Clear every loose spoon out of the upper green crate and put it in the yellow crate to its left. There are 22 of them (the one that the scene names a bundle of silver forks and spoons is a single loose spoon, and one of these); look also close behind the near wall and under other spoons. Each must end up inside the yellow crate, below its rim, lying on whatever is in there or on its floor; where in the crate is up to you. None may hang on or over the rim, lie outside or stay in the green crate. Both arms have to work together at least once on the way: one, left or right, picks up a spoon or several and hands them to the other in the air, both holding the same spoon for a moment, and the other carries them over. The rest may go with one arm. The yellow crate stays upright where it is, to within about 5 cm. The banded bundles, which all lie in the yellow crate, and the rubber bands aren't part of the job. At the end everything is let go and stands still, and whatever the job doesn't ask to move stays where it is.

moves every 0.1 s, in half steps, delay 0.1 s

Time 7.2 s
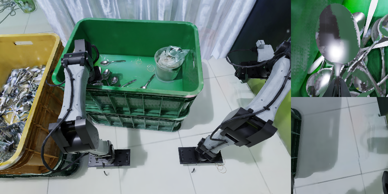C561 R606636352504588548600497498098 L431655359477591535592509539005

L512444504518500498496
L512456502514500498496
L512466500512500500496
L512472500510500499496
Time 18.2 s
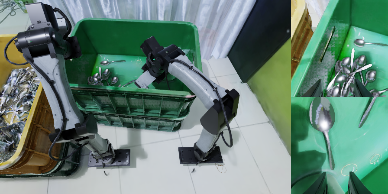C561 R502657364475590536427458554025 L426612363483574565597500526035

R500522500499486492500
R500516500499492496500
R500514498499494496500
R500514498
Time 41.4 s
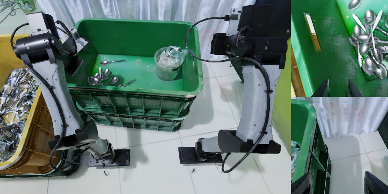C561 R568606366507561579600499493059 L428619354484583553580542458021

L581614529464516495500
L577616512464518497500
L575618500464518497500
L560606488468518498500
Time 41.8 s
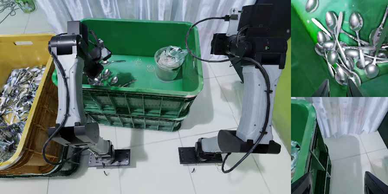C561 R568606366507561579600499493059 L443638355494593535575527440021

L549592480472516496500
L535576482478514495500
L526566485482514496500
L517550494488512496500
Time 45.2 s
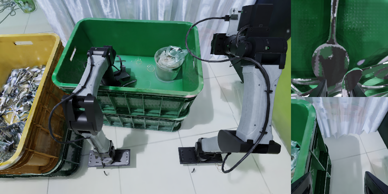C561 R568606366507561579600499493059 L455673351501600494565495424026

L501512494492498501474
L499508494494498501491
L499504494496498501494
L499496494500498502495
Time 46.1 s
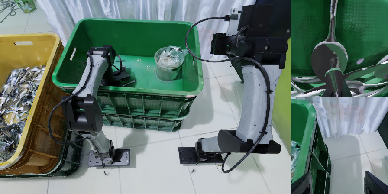C561 R568606366507561579600499493059 L455672351501600496565496424006

L513380522547498494495
L511378522547496494495
L508396513539496495495
L505414505533496496495
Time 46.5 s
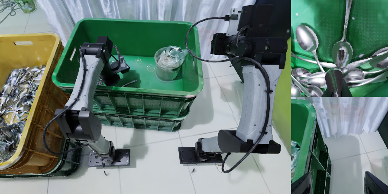C561 R568606366507561579600499493059 L457655356503598520565513425006

L504436499523498497495
L503450496518498498495
L501460496514498498495
L499468494510498499495
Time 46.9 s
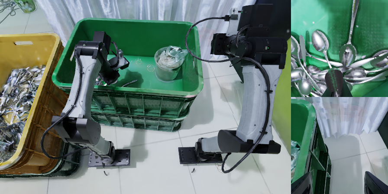C561 R568606366507561579600499493059 L457651357504596526565517426006

L499468494510498499495
L499470496510498499495
L499470496510498499495
L499470496510498499495
L499474496510498499495
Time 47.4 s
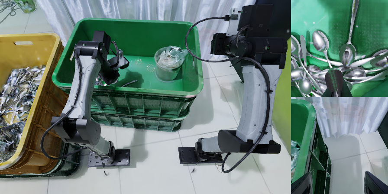C561 R568606366507561579600499493059 L457649357504596527565518426006

L499482496506498499495
L500494498
hold
L500504502
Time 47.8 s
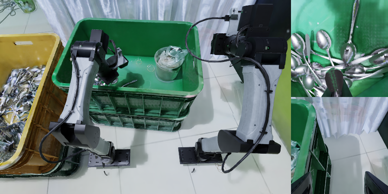C561 R568606366507561579600499493059 L457646355505595531566520428006

L500504502
L500504502
L500504502
L500504502
L500504502
L500504502
L500504502
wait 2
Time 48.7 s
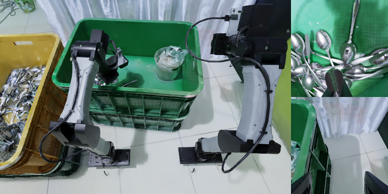C561 R568606366507561579600499493059 L457646356505595530566520428006

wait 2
L497486506506498503495
L495472509510498503495
L486438514521496509495
L476412517529494512495
L458382509538492517495
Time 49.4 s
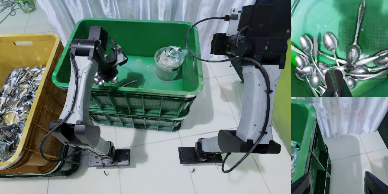C561 R568606366507561579600499493059 L457641358503593537566526430006

L444366498543488522495
L428360480543486526495
L413360468544484530495
L395368457540482532495
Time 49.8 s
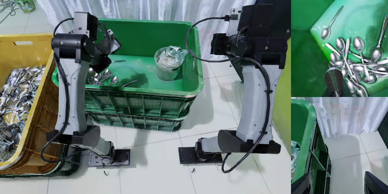C561 R568606366507561579600499493059 L451619359494581558567547442006

L383378454536480533495
L361412457524474532495
L347446465512472530495
L341494481495472522495
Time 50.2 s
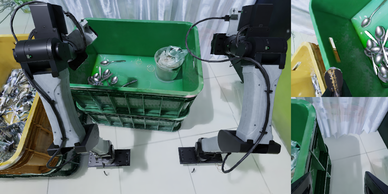C561 R568606366507561579600499493059 L430600352474566570566566464006

L346512493490476515495
L352528506489482509495
L355538511489486505495
L359550513488488500495
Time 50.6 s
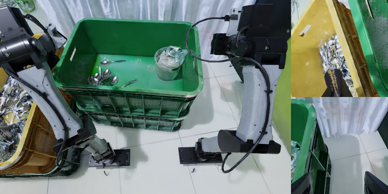C561 R568606366507561579600499493059 L403604347457570557570566472006

L361562515486488498495
L364578518484488496495
L369588515480488495495
L379600514478490495495
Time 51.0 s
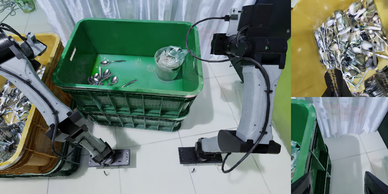C561 R568606366507561579600499493059 L381617347455578543576559473006

L387608513475490495495
L410626512468490496495
L426636512464490497495
L450634509462492499495
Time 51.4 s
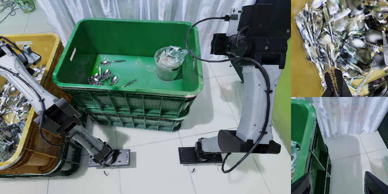C561 R568606366507561579600499493059 L367637349459587527582548469006

L464622511464494501495
L478600511467498504495
L485584508473498504495
L488560502479496505495
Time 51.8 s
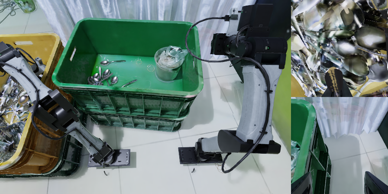C561 R568606366507561579600499493059 L363657350463593508585537461006

L488546498485496506495
L488528498491496505495
L492518497493498505495
L492510497
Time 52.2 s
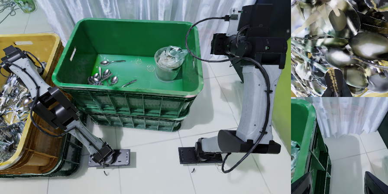C561 R568606366507561579600499493059 L363663350462593502584535459006

L494510497
L496508497
L496508497
L498506498
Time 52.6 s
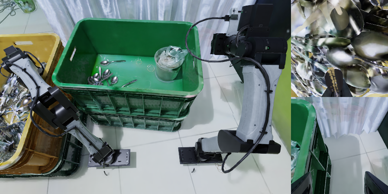C561 R568606366507561579600499493059 L362664350461592501584536459006

L498504500
hold
hold
hold
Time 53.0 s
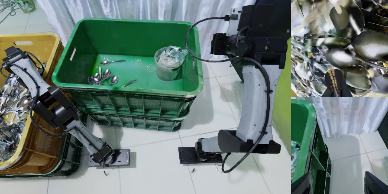C561 R568606366507561579600499493059 L362664350461592500584536459006

L502502500500500498517
L502502500500500498517
L502502500500500498513
hold
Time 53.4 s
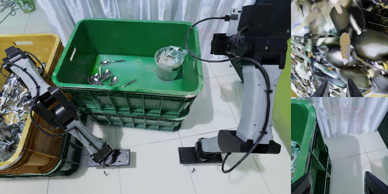C561 R568606366507561579600499493059 L362664350460592500584536459021

hold
hold
L500484500506500499500
L500468502510500499500
L500432502522500503500
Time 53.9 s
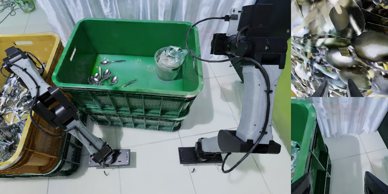C561 R568606366507561579600499493059 L362664350460592500584536459022

L500398502532500504500
L507362493542502506500
L517330482549504509500
L545316478553508511500
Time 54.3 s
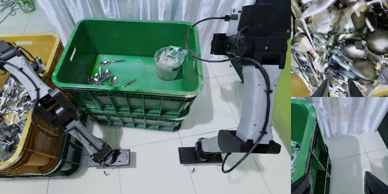C561 R568606366507561579600499493059 L360653352459590512583543464022

L573314480553514511500
L607334486545518508500
L626354495539522507500
L645388501532524502500
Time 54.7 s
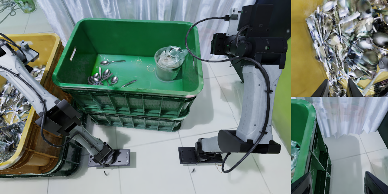C561 R568606366507561579600499493059 L369627350454581536578556473022

L662408510528526502500
L666430510520526499500
L666450510515524496500
L660486514505522491500
